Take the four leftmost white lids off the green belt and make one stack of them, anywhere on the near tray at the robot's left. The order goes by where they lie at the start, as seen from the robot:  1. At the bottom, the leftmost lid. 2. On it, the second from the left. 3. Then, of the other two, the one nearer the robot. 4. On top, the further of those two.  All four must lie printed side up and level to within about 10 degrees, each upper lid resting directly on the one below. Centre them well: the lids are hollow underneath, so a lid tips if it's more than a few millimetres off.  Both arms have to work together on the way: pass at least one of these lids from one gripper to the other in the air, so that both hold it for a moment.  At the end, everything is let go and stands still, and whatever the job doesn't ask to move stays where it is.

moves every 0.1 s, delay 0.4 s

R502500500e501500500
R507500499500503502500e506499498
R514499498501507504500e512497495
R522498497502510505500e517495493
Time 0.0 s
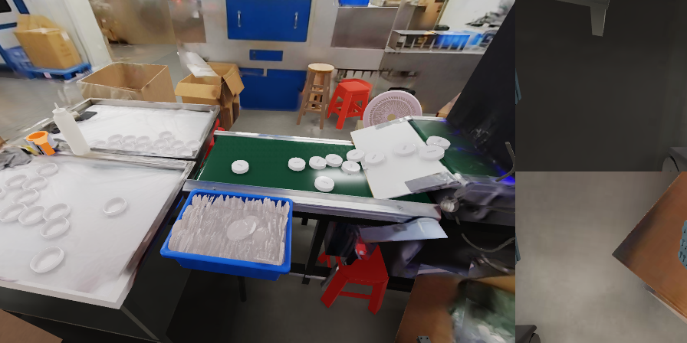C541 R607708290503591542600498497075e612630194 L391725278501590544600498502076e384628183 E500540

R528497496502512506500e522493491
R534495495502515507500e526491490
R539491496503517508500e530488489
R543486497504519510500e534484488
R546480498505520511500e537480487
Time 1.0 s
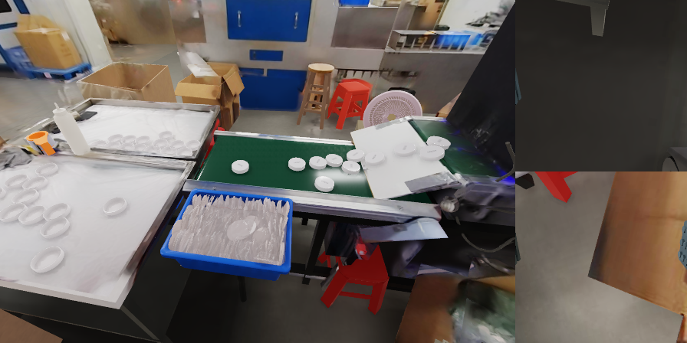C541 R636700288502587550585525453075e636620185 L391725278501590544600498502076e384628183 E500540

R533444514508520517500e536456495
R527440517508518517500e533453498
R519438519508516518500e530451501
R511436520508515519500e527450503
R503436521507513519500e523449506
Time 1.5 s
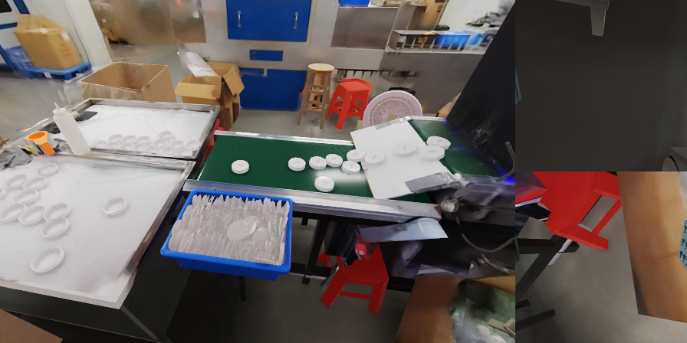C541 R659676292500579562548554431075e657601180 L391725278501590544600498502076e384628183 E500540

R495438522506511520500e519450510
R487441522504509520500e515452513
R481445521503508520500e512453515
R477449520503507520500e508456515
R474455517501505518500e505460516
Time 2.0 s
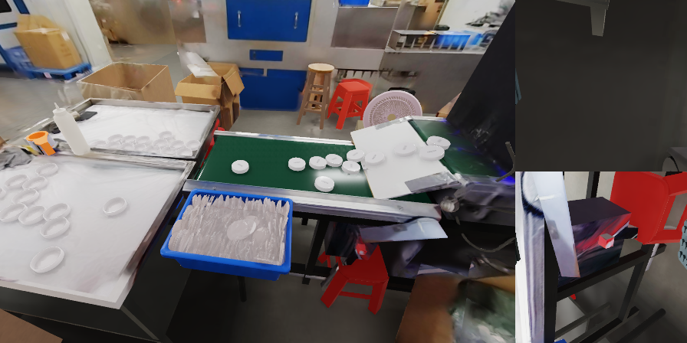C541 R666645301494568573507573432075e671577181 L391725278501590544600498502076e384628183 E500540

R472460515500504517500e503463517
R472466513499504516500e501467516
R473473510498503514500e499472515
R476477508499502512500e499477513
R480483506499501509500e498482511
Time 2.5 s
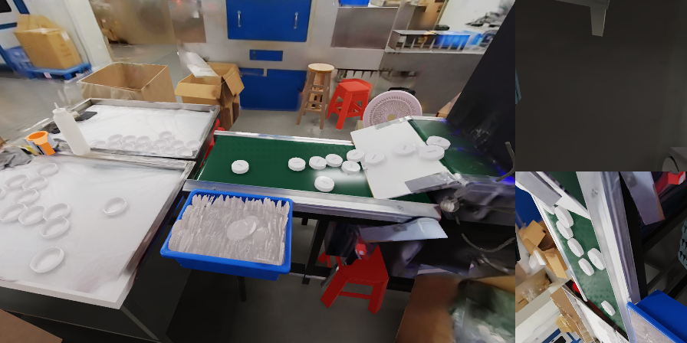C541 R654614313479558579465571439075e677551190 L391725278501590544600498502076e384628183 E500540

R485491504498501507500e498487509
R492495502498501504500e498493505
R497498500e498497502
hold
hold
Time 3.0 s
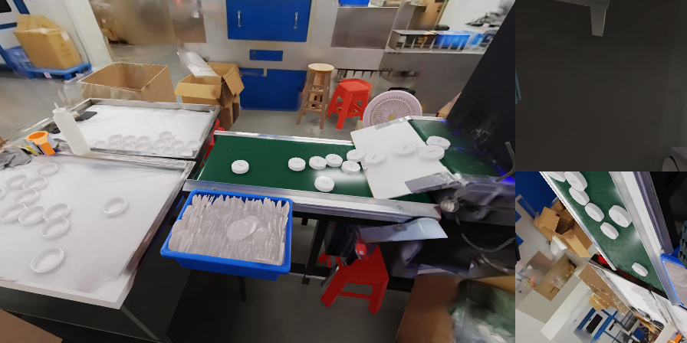C541 R642601318471553579448561440075e677538196 L391725278501590544600498502076e384628183 E500540

hold
hold
L493500498e497499497
L473497494502500503500e489495491
L448492490505500506500e478488482
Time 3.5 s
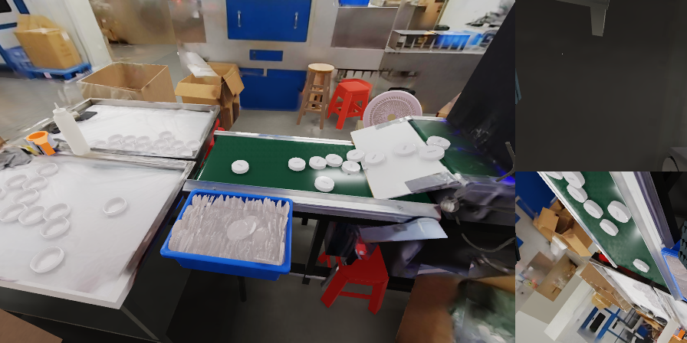C541 R640600319470554579446558439075e677537197 L391725278501590544600498502076e383627182 E500540

L427483488507501509500e469481476
L412470489509503512500e461474473
L407454495512506514500e456467473
L412436504514511515500e454460475
L426420514515515515500e453455480
L448408525516519515500e454452487
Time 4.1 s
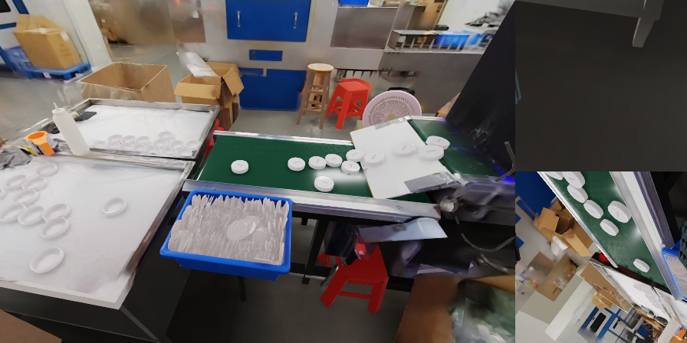C541 R640600319469554579445558439075e677537197 L365718275493585553600508501076e373621175 E500540

L475404533516523514500e457452494
L500407536516525511500e462455500
L522415533514527509500e467459506
L536427528512525506500e472464509
L540442520510522504500e479472510
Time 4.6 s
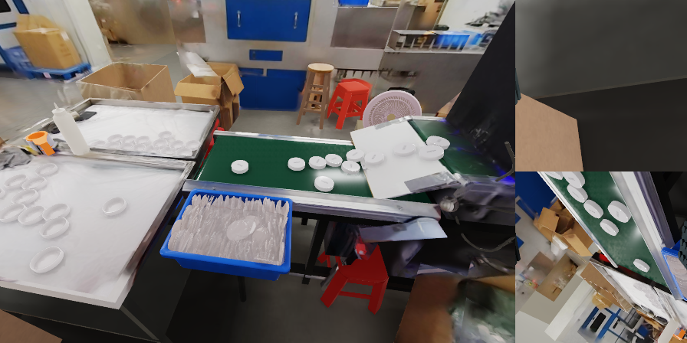C541 R640600319469554579445558439075e677537197 L328677284491562578591536481076e349599165 E500540

L535458512508517502500e485480509
L522477506504510501500e492489506
L508493502501503501500e497496502
hold
hold
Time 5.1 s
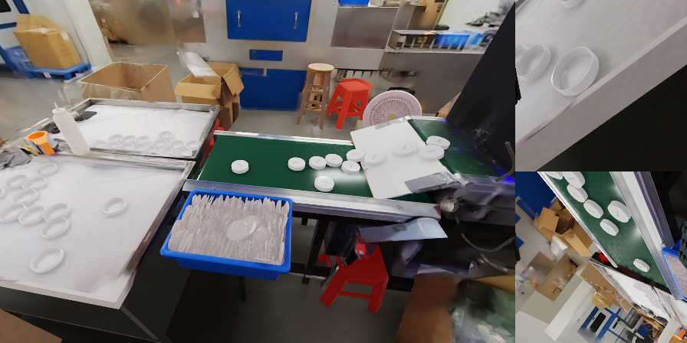C541 R640600319469554579445558439075e677537197 L341639298521543588573554457076e334581168 E500540

hold
hold
L501500501500501500500e498499502
L505499504500504502500e495498506
L509497507501507506500e492496511
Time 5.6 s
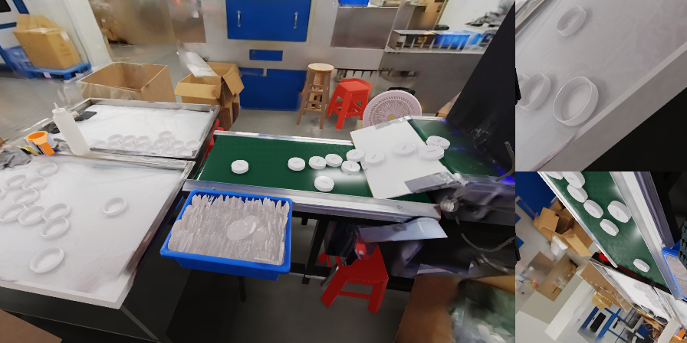C541 R640600319469554579445558439075e677537197 L346633299527540588568556453076e331578170 E500540

L513496511502510508500e488495516
L518496513502514510500e485494522
L523495515502517512500e484492527
L527495517502519514500e483491533
L531496518503521516500e483489538
L535497517504524517500e484488543
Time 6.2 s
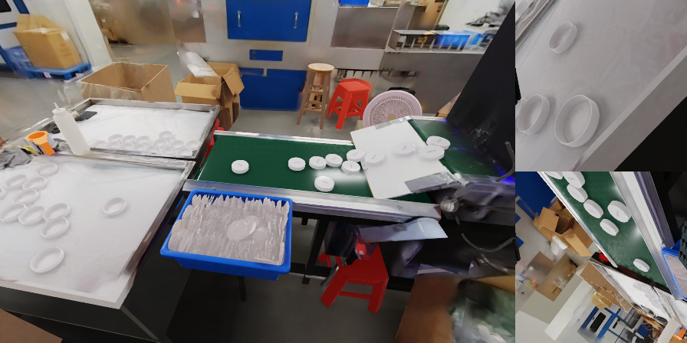C541 R640600319469554579445558439075e677537197 L350632302533541585559561448076e328576174 E500540

L540499516505526518500e486488548
L542500515505527518500e489487552
L544502513505529519500e493487556
L545504512506530520500e498487559
L547505511507531520500e504487561
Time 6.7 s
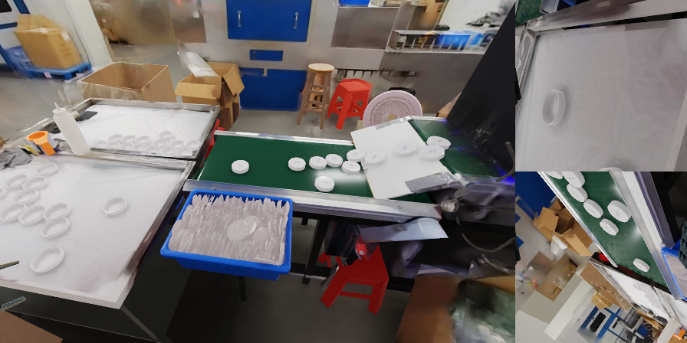C541 R640600319469554579445558439075e677537197 L368630311553549569510577437076e319570196 E500540

L547508508506531520500e509488562
L545505510508530520500e515487562
L546506509508530519500e521488560
L545506508508530518500e527490558
L546506507509529518500e532491555
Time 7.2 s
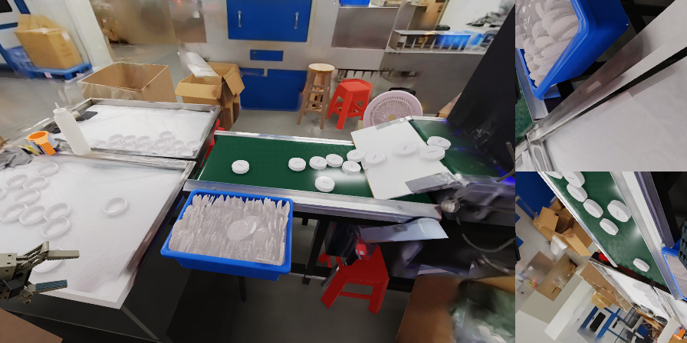C540 R641599319468554578446558439075e680536198 L394631314563565542450575457076e321562223 E500540

L546505507510528517500e537491551
L547503507510526516500e540493547
L546502506510524515500e543494542
L546500505510523513500e545495537
L546499504509521512500e546497532
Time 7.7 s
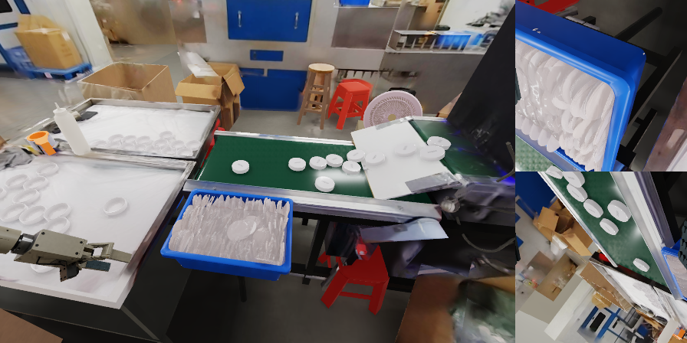C540 R641599319468554578446558439075e680536198 L415635318555581522417556502076e333557251 E500540

L546499503509519511500e546498527
L544498501509518509500e543498521
L541497499508516508500e540499516
L538496498507513507500e537500513
L534496497506511505500e532500509
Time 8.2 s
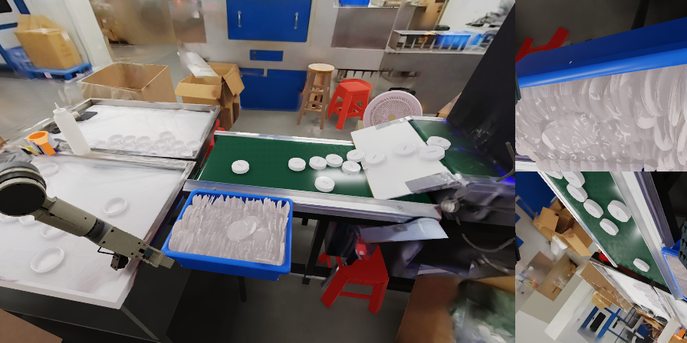C541 R640600319469554579445558439075e677537197 L441636324538591516419524553076e356555277 E500540

L529497496506509504500e527500506
L523498496505508503500e521500504
L516498497503505502500e515500503
L509499499501502501500e509500501
L504500499e504500501
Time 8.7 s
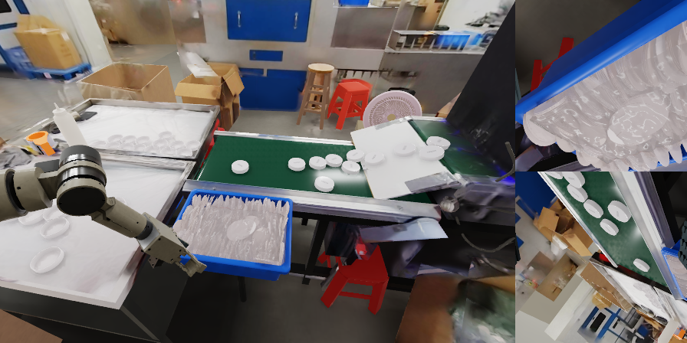C541 R640600319469554579445558439075e677537197 L461635323531593521434505575076e376554285 E500540

hold
hold
hold
hold
B505500500
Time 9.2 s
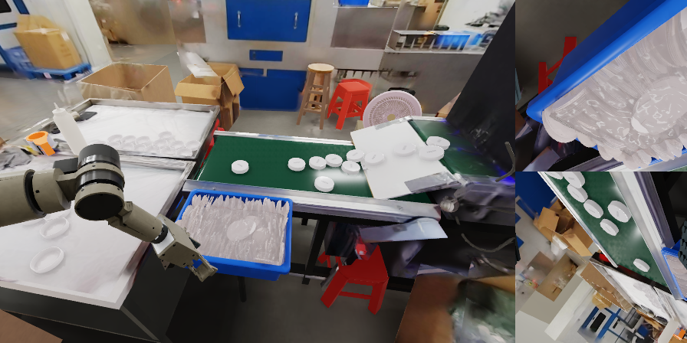C541 R640600319469554579445558439075e677537198 L466634322530593522438501579076e382554286 E500540

B510500500
B515500500
B518499501
B519499501
B520499501
B520499500
B520499500
B520499501
B520499501
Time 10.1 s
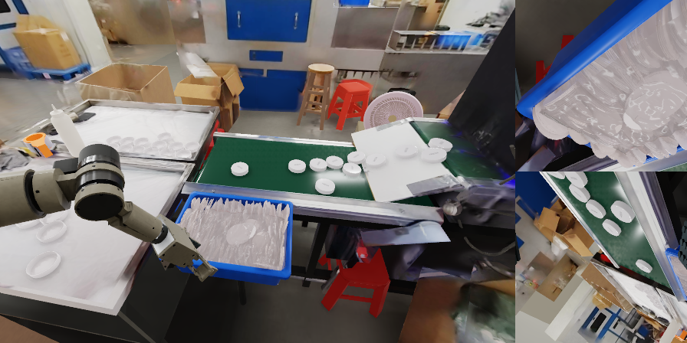C540 R640600317469554579446558439075e677537195 L467634319530593522438501578076e383554283 E500540

B519499500
B519499500
B519499501
B520498501
B520498501
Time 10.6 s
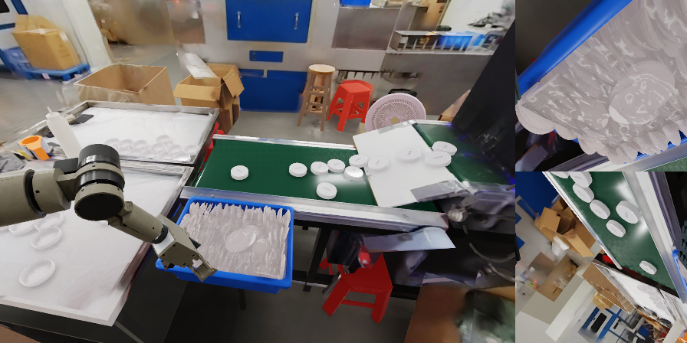C540 R641601319469554578446558439075e679537198 L467635321530593522438501578076e383555285 E500540

B520498501
B520499501
B520499500
B520499500
B520499501
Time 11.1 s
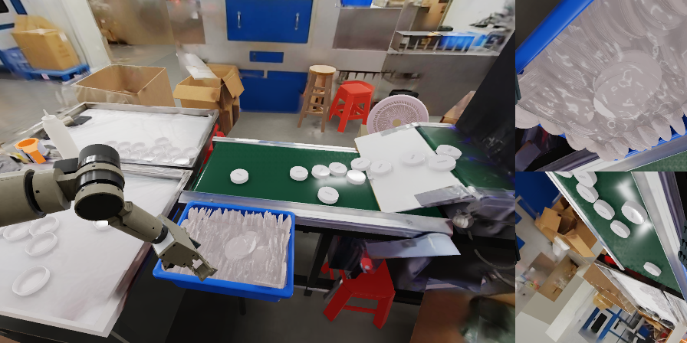C540 R642599316470554579445558440075e678536194 L469633320530593522439501579076e384553284 E500540

B520499501
B520499501
B519499501
B519498500
B519498501
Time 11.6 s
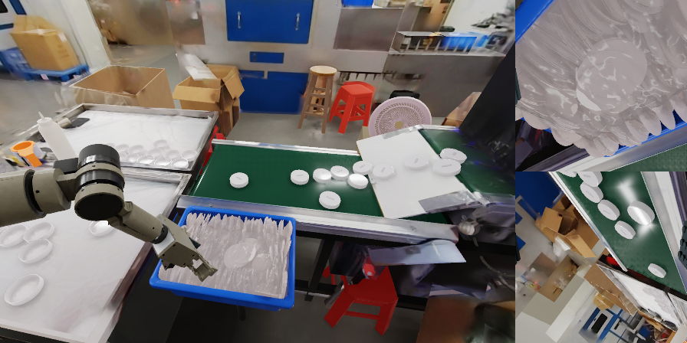C540 R642600321468554578446558439075e680537200 L468634322530593523437501578076e385554285 E500540

B520498501
B520499500
B520499500
B520499501
B520499501
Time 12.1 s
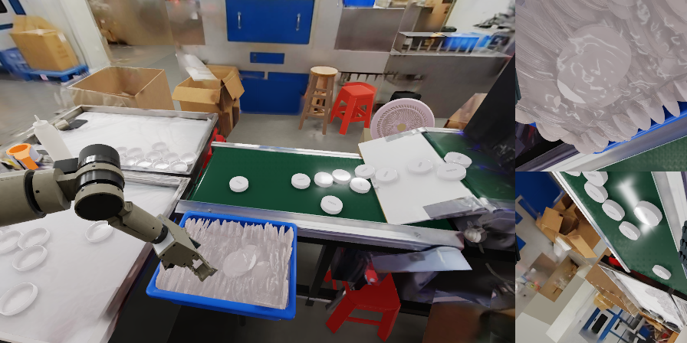C540 R643599323468554578447558438075e683536202 L470633322529593523437501577076e386553284 E500540

B520499501
B520499501
B519499501
B519498500
B519498501
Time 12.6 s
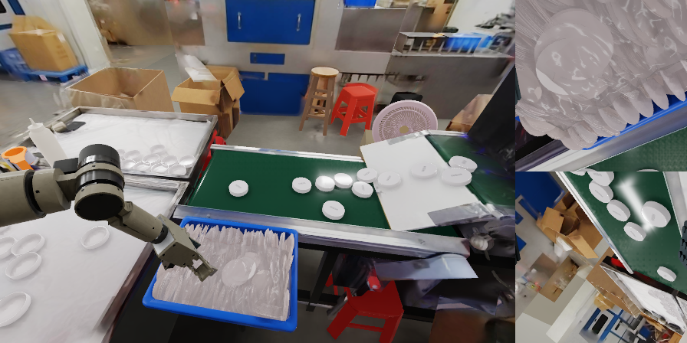C540 R641598318469554578446558439075e679535197 L468632320530593522438501578076e384552283 E500540

B520498501
B520499500
B520499500
B520499501
B520499501
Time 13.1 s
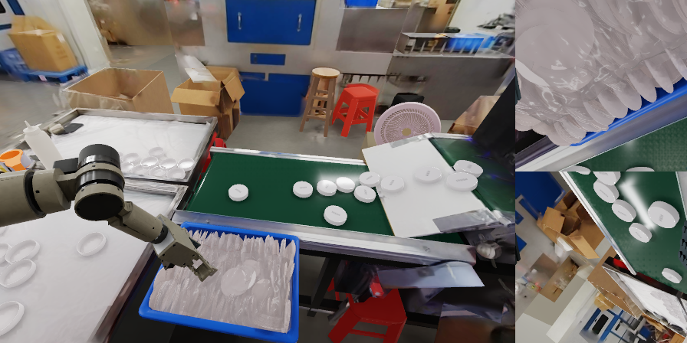C540 R640599321469554578446558439075e678536200 L467633322530593522437501578076e383553285 E500540

B520499501
B520499501
B520499501
B519499500
B519498500
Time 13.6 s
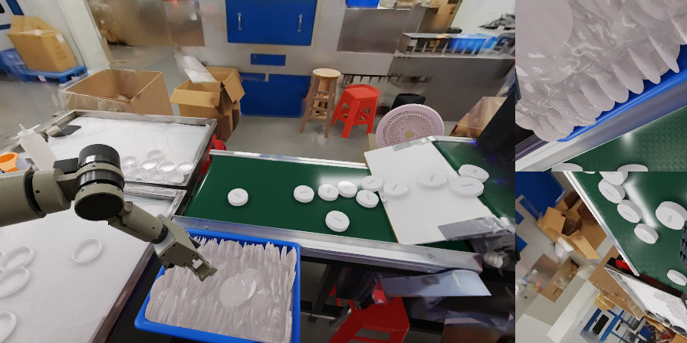C540 R642600323468554578446558438075e681537202 L469634324529593523437501578076e385554286 E500540

B519498501
B520498501
B520499501
B520499501
B520499501
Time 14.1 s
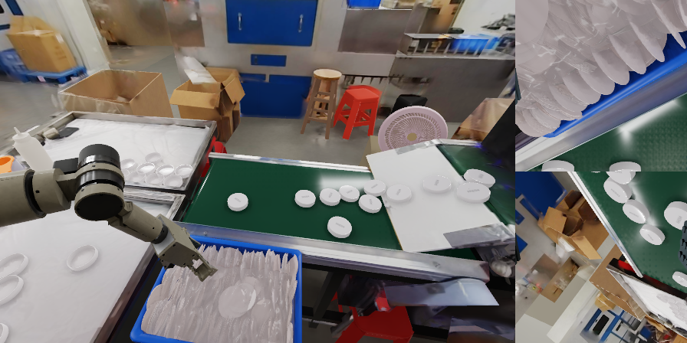C540 R640596322468554578446558439075e678532201 L466630323530593523437501578076e383550286 E500540

B520499501
B520499500
B520499500
B520499501
B519499501
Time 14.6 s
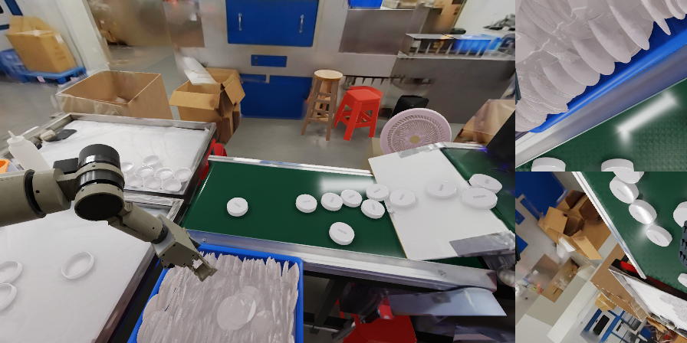C541 R643601321468554578447558438075e682538200 L469635321529593523437501577076e386555283 E500540

B519499501
B519499501
B520498500
B520498500
B520498501
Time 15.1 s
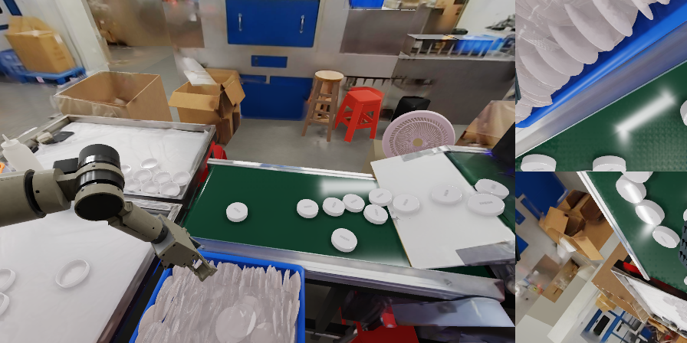C540 R643600321469554578446558439075e681536200 L469633322530593522437501578076e385554285 E500540

B520499501
B520499500
B520499500
B520499501
B520499501
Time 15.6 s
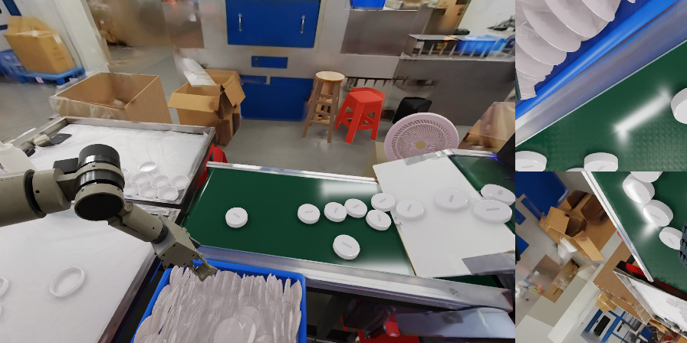C540 R642598317469554578446558439075e680535196 L469632319530593522438501578076e385552283 E500540

B519499501
B519499501
B519499501
B520499500
B520499501
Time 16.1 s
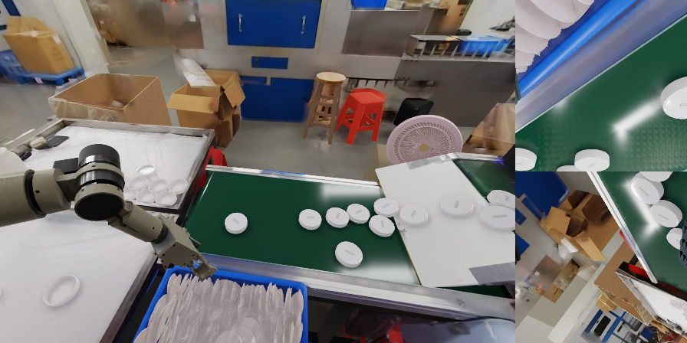C541 R641600318469554578446558439075e679537197 L468634321530593522438501578076e384554284 E500540

B520499501
B520499500
B520498501
B520498501
B519498501
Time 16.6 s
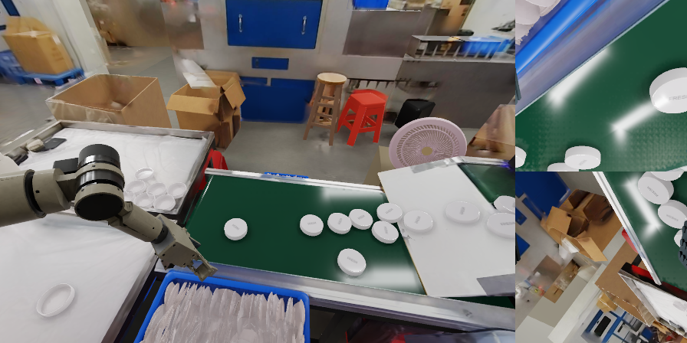C540 R641597321468554578447558438075e680534201 L467631321529593523437501578076e384551284 E500540

B519499501
B519499500
B520499500
B520499501
B520499501
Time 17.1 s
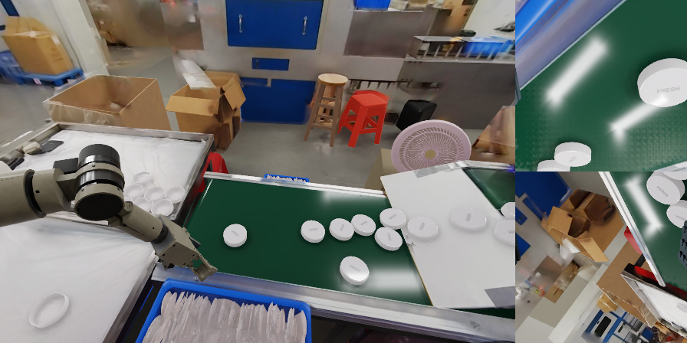C540 R642599320469554578446558439075e680535199 L468632322530593522438501578076e384553285 E500540

B520499501
B520499501
B520499500
B520499500
B520499501
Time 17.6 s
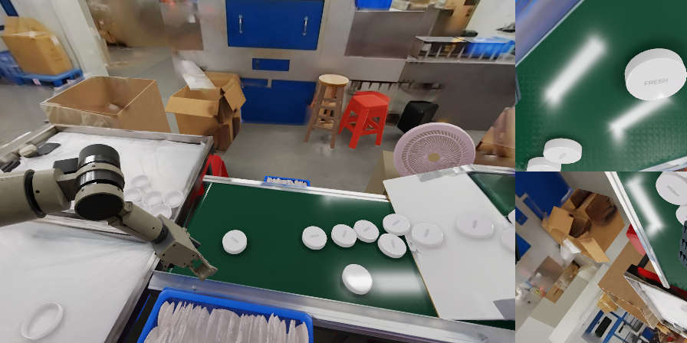C540 R641600319469554579446558439075e678537197 L468634321530593522438501579076e384554285 E500540

B519499501
B519499501
B519499501
B520499500
B520499501
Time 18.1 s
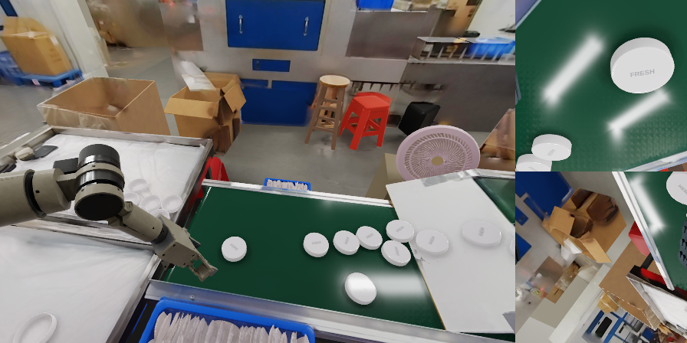C540 R641600319469554578446558439075e678537197 L467634321530593522438501578076e383554284 E500540

B520499501
B520499501
B520499500
B520499500
B520499501
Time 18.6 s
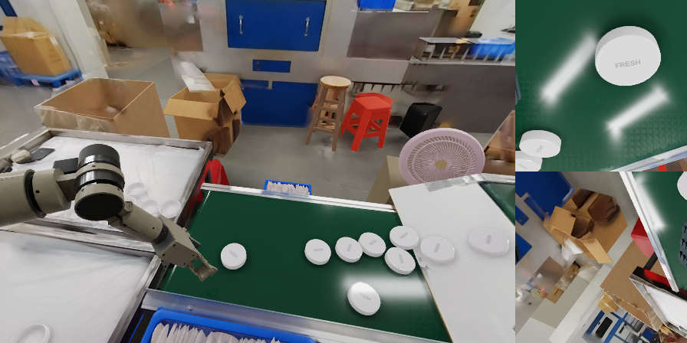C540 R642599320469554578446558439075e679536198 L468633322530593522438501578076e384553285 E500540

B514499501
B509499500
hold
hold
hold
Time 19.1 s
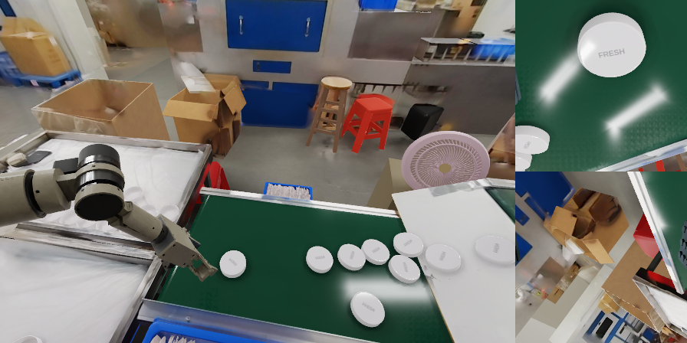C540 R643598322469554578446558439075e682535200 L470632323530593522438501578076e386552286 E500540

hold
E500600
E500600
E500558
E500514
hold
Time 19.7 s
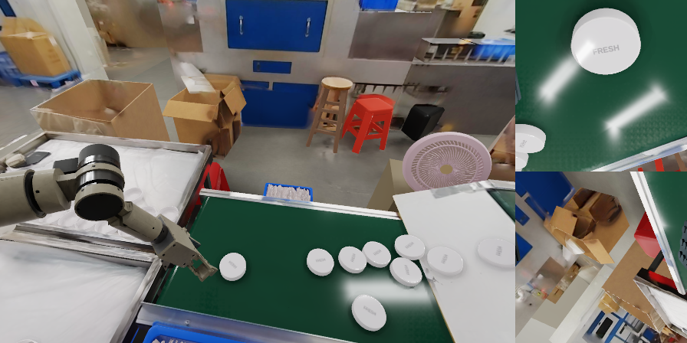C541 R645598320469554578446558439075e682535199 L471632322530593522438501578076e387552286 E500542

hold
L503513504500497500500e507509501
L512543511500489501500e523531501
L519564510500483501500e535546499
L517553502500487500500e528538496
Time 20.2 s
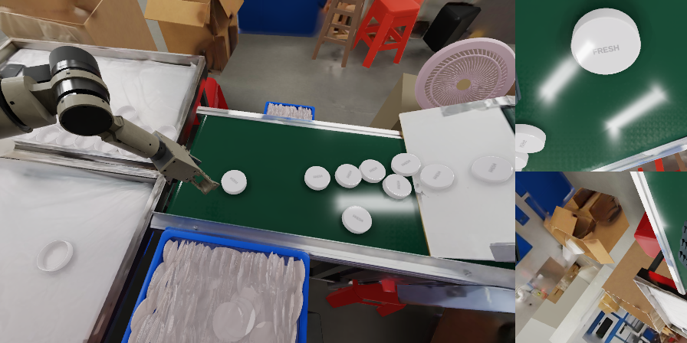C560 R642594321468554578446558439075e680530200 L468628322529593523437501578076e386549284 E500560

L508523497499496499500e511517497
L502504498
hold
hold
hold
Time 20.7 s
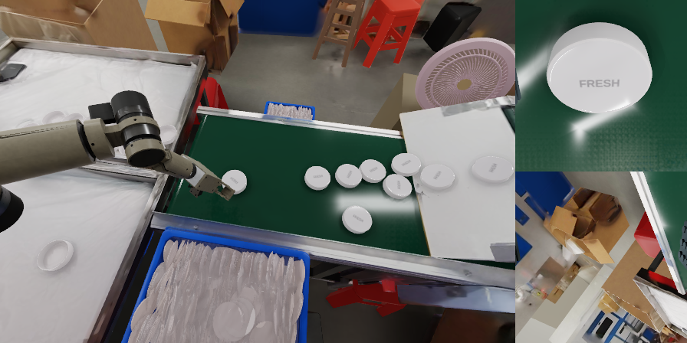C560 R642594321468554578446558439075e680530200 L475648325524593528424500564076e396562284 E500560

L501506501
L501512502
L501514502500499501500
L501514502
L502514501
L502514501
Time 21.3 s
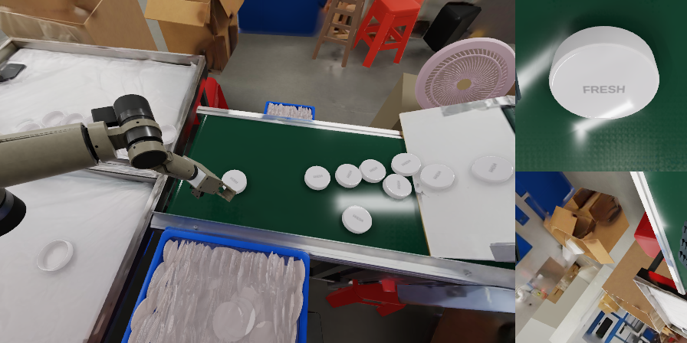C560 R642594321468554578446558439075e680530200 L475651326525593528424501564076e396564284 E500560

L501511501500499500500
L502508502
L503508504
L504505505
L505502505
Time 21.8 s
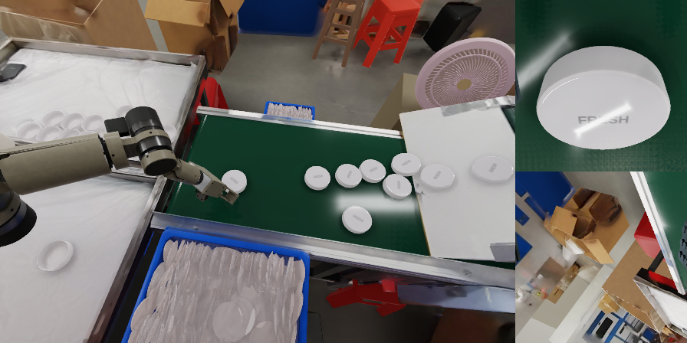C560 R642594321468554578446558439075e680530200 L476658327524593528423500564076e399568283 E500560

L504500505
L503500504
L502500502500500500480
L501500500500500500480
L500500500500500500483
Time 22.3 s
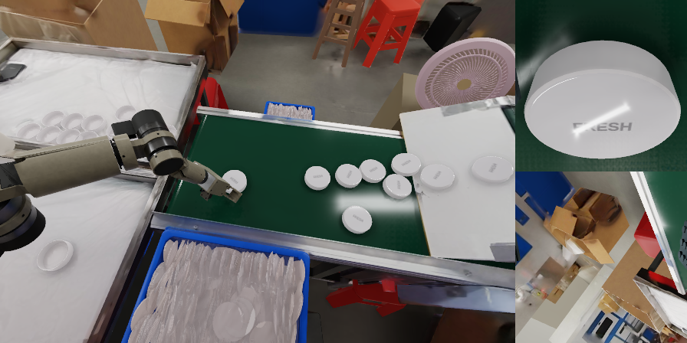C560 R642594321468554578446558439075e680530200 L477660329524593528422500563076e402570282 E500560

L500500500500500500484
L500500500500500500484
L500497500
L500493500
L500485500
L500478500
L484472496500503500490
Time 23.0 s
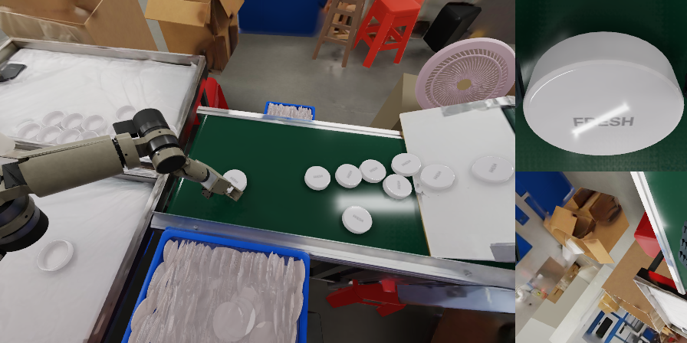C560 R642594321468554578446558439075e680530200 L478660330524593528422500563073e403570282 E500560

L467470491500506500490
L460470490501506499490
L459471490501506499490
L458472490500507500490
L459473490500506500490
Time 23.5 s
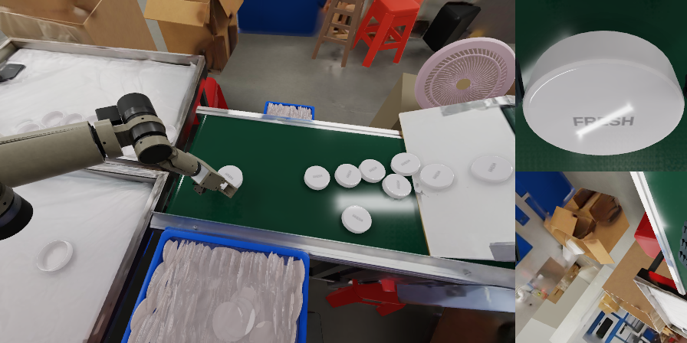C560 R642594321468554578446558439075e680530200 L473650328524593527425501566073e396564283 E500560

L459473489500506500490
L458473489500506500490
L458473489500506500490
L458473489500506500490
L477484494501503500490
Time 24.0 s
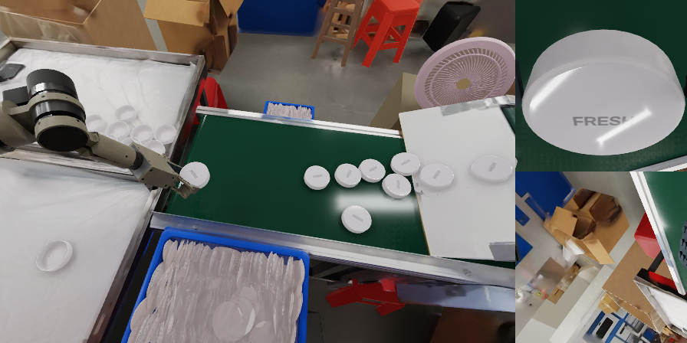C560 R642594321468554578446558438075e680530200 L451634321528593524434501575074e370557280 E500560

L495496500
hold
hold
hold
L498501500e498501499
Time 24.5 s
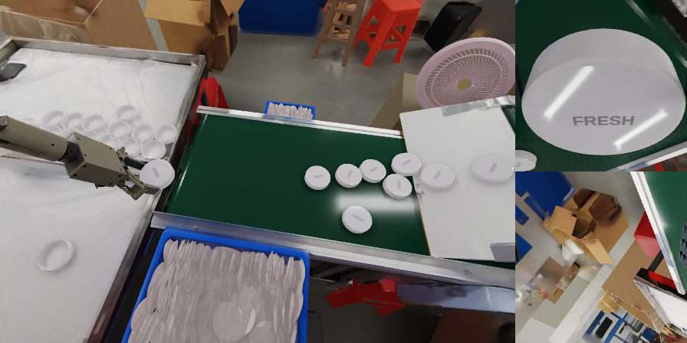C560 R642594321468554578446558438075e680530200 L434623317530593522441500581074e353554272 E500560

L494505499499502499490e495503496
L488511498498503499490e490506492
L482516498498503500490e487509489
L477520497499504499490e484510486
L473523495499505499490e480511481
L468526494498505499490e480512479
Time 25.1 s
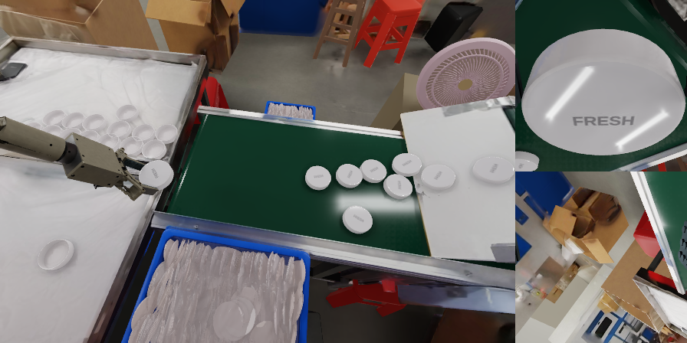C560 R642592325468554578447558438075e681529204 L433624319531593520442501582074e352554273 E500560

L465528493498505499490e479512476
L461529490499505499490e478511474
L459529488500505499490e478509471
L458529487501504500490e480507471
L459528486501503501490e482506471
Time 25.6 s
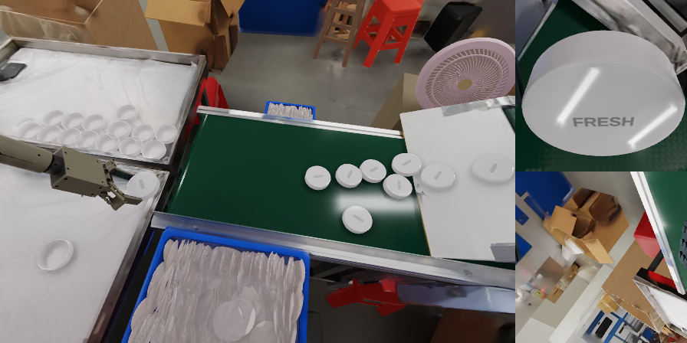C560 R642594321468554578446558438075e680530200 L418637314534593515451504587074e342560261 E500560

L460526484501503501490e485505473
L462523484501503501490e487503474
L465520485501503501490e489501477
L471516487e492500482
L479511490500501501490e494500487
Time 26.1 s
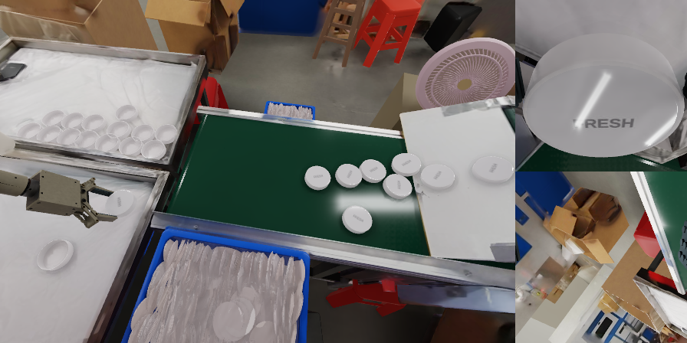C560 R642594321468554578446558438075e680530200 L397652308536592513459503591073e332565247 E500560

L488506494e497501492
L495502498e499500497
hold
hold
hold
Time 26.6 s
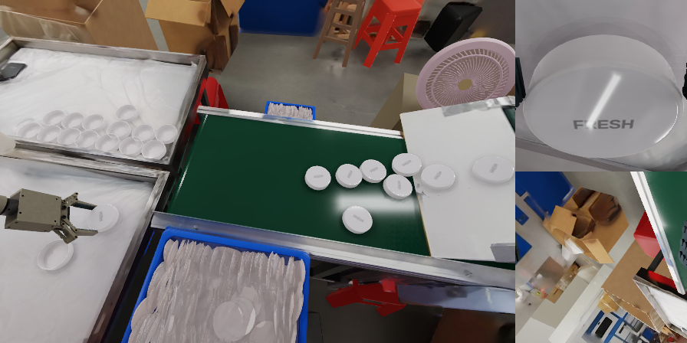C560 R642592325468554578447558438075e681529204 L382659304535593513463501593073e328564239 E500560

hold
L500501499
L499502499
L498502499
L498502499500500501490
L499502499
